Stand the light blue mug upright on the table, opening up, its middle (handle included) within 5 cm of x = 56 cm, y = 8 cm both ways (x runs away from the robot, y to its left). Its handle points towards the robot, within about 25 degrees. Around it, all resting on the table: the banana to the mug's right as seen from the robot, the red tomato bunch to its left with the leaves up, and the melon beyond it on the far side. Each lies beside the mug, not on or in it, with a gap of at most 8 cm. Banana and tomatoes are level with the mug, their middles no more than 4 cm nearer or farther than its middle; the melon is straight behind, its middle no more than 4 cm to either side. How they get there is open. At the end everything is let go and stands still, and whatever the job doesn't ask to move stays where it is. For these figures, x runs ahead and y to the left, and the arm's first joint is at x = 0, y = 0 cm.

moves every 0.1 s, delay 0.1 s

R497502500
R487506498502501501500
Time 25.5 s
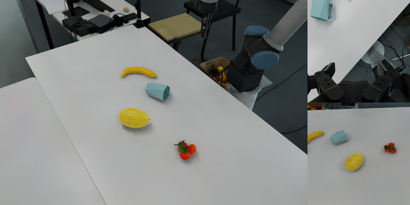C544 R561664541503600501530499595085

R473513496503502503500
R460522492505502505500
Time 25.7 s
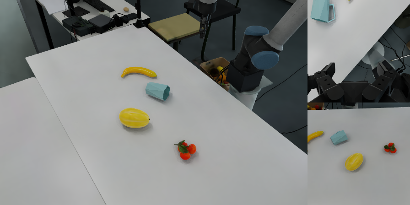C544 R558665540502600502531498595085

R451530488505503507500
R446538482506504508500
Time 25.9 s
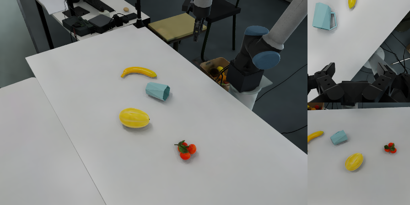C544 R550668539498600505533496594085

R443544477506505509500
R445550471506505509500
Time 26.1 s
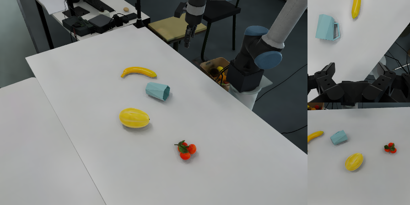C544 R540675535492599508535495593085

R449554467505505510500
R455557464504505511500
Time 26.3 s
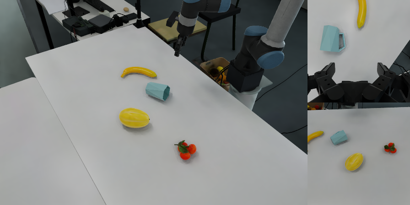C544 R529684530486598512539494592085

R463557464503505511500
R471555465503505511500
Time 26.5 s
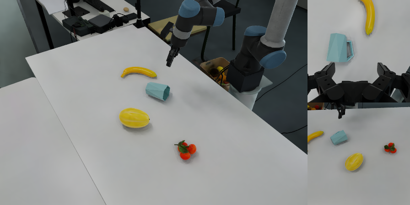C544 R521693523479597515542495591085

R479550468502505509500
R486543473501504508500
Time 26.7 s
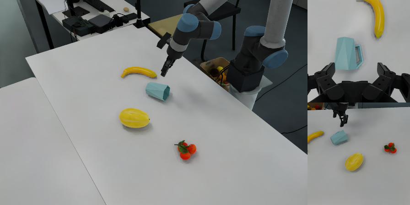C544 R515703517472595517545497589085

R493533479500503506500
R497521487500501504500
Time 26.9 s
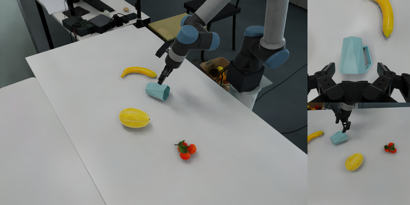C544 R512710512468593518548499588085

R500511495
R502506500
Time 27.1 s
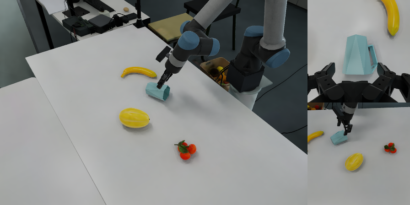C544 R511713510465592518548501588085

R503504501
R503504501
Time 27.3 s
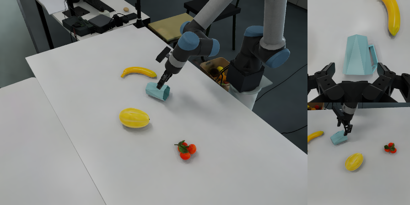C544 R511713510465592518548501588085

R503503501
R502503501
R501502500
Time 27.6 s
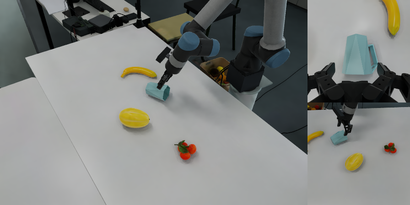C544 R512713510465592518548501588085

hold
hold
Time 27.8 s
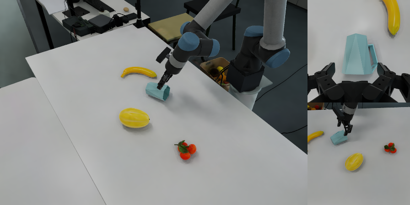C544 R512714510466592518548500588085

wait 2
R497505502500501500500
R494510503
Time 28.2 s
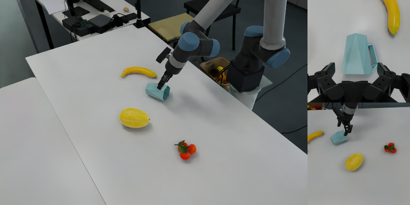C544 R512714510466592519548500588085

R493511503
R494511503
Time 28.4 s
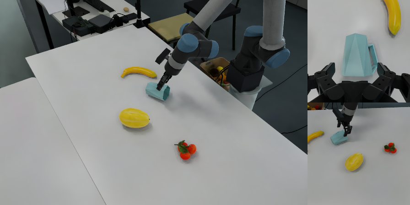C544 R511716510466592519549500587085

R494511503
R493514504
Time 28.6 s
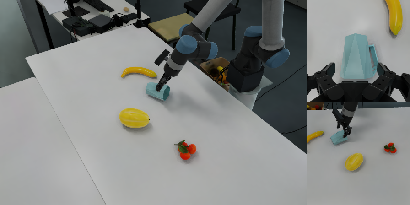C544 R510718511466592519549500587085

R493515504
R494511503
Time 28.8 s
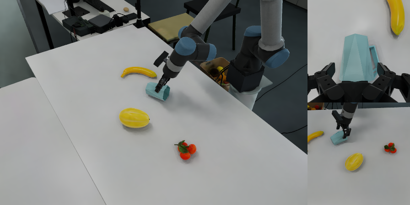C544 R509720511466592519549500587085

R495511503
R494512503
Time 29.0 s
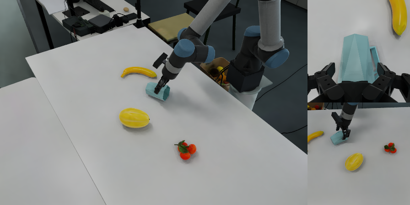C544 R508723512466592519549500587085

R493515503
R493515503
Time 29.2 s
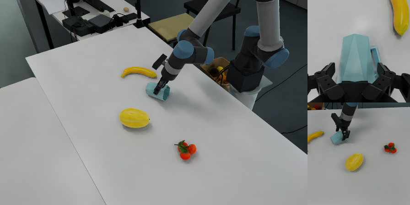C544 R507725512466592519549500587085

R494511503
R495508502
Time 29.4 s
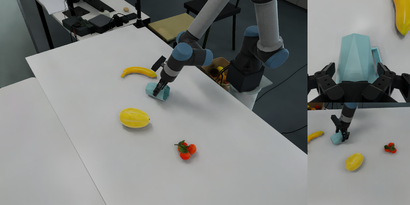C544 R506728513466592519549500587085

R496505502
R497503501
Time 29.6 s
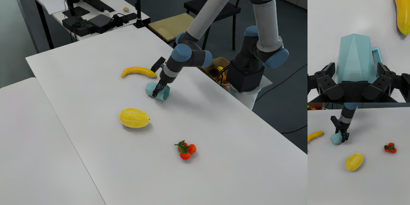C544 R506729513466592519549500587085

R497501501
R498499500500501500460
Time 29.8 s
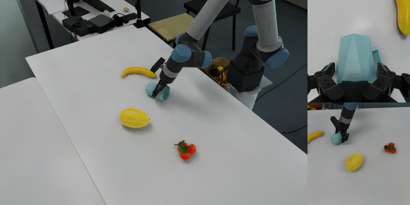C544 R506730513466592519549500587085

R498498500500501500460
R498497500500500500460
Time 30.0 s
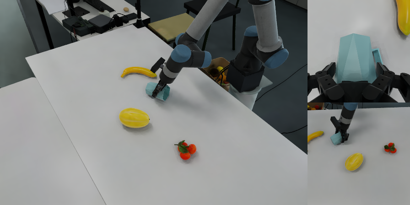C544 R506730514466592519549500587078

R498496500500500500460
R498495500500500500460
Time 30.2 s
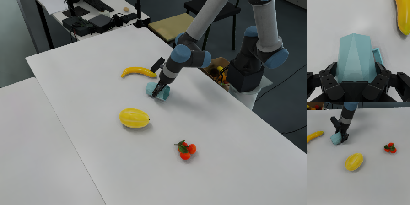C544 R506730514467592519549499587074

R498495500500500501460
R498491500
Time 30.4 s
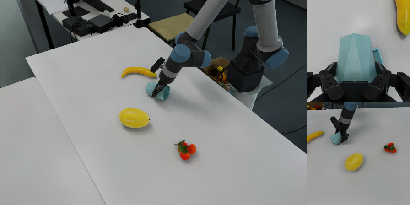C544 R506730514467592520549499587074

R498486500
R499474498498500499490
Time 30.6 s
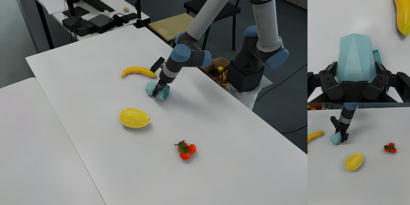C544 R506729514467592520549499587074

R499465497498500498490
R499451492494501493490
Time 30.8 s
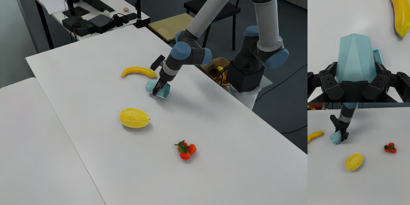C544 R506725513468593519549499587074

R500444488491502489490
R501438485488503485490
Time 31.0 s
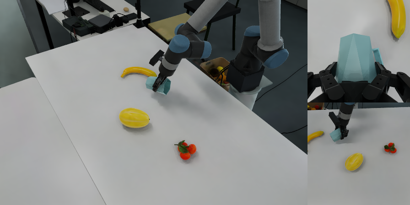C544 R506717512473595516549499587074

R501438485488503485490
R501439485488503484490
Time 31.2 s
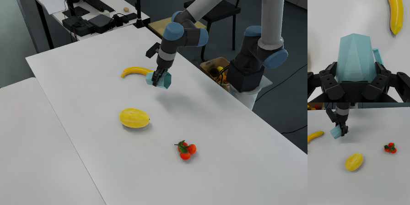C544 R507706509483598509551500586074

R501439485488502485490
R501445486489502486490
